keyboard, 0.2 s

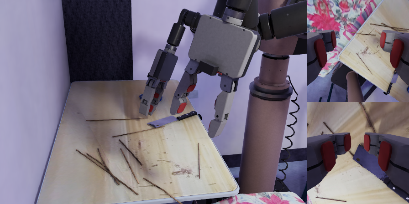R -32 611 1249, -36 90 -26, 39 40 83, 35. L 106 405 778, -28 96 -5, -71 -17 68, 106. Camera 659, 0 41 91, 100 0 0

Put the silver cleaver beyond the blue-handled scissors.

R> d44 f2 w2 i6 q14 l1 L> x1
